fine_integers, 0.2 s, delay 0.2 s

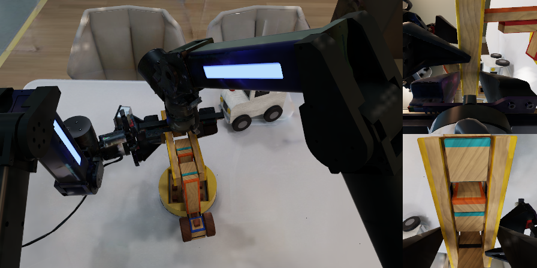R 426 24 190, 27 3 -96, -9 100 1, 67. L 460 60 180, 26 -97 0, 0 0 -100, 31. Camera 5 27 702, 64 -7 -76, -11 -99 0
42555,2405,19027,-1222,28669,309,6748,45993,6001,18045,-2798,20826,-20789,3130

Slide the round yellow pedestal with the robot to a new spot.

41974,2267,19989,-1180,28678,305,8400,45514,7659,18061,-2759,20769,-20758,5174
